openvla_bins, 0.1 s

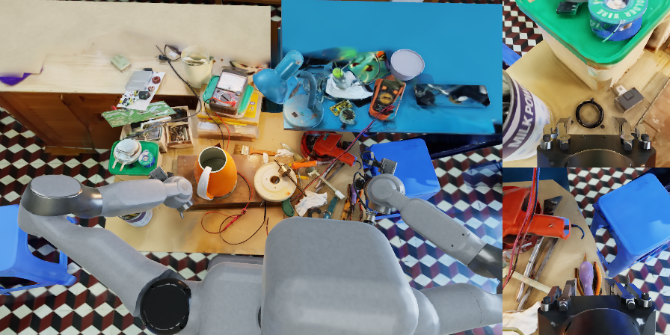R 397 68 1209, 11 2 99, 94 32 -11, 40. L -341 93 1286, -39 6 92, 72 -59 35, 61. Camera 1258, 2 -37 -93

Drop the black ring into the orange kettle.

128 128 128 128 128 128 117 127 129 130 128 128 128 180
